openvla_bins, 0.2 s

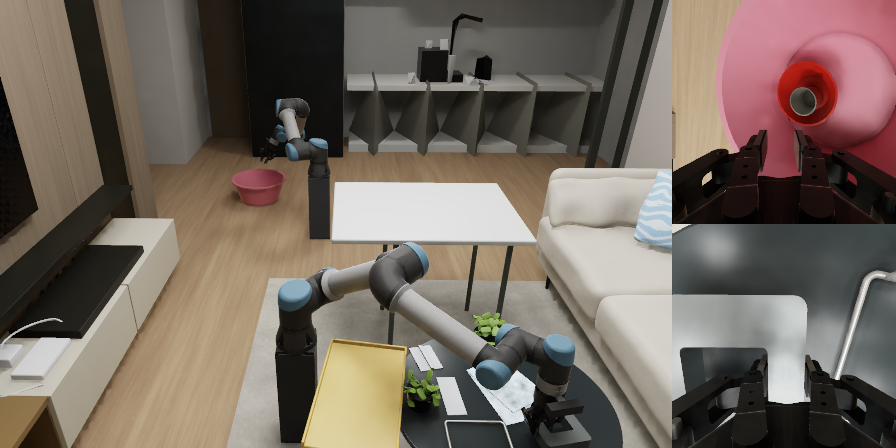R 572 571 1422, 1 90 44, -98 9 -16, 28. L -567 -498 4016, -49 84 24, 82 36 44, 26. Camera 619, 0 -89 -45

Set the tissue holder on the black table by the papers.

127 128 128 128 128 128 1 128 128 128 128 128 128 78
